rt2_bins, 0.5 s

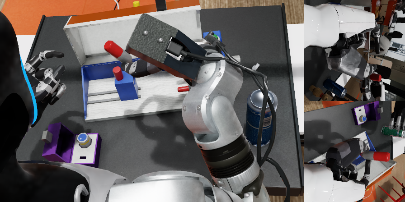R 311 -24 237, 3 86 -51, 100 -1 4, 18, tips 11 87 182, 0 121 181, -11 83 117, -28 85 117, -46 87 119. L 289 79 259, 38 -83 40, -93 -34 17, 28, tips 6 -81 184, -4 -126 180, -16 -83 118, -33 -83 117, -51 -87 118. Camera -117 -199 740, 55 19 -81, 11 -98 -16

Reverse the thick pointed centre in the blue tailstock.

0 126 128 134 136 131 129 255 128 128 128 128 128 128 128 128 128 128 128 128 128 128 128 128 103 126 128 128 128 165 128 128 128 128 128 128 128 128 128 128 128 128 128 128 128
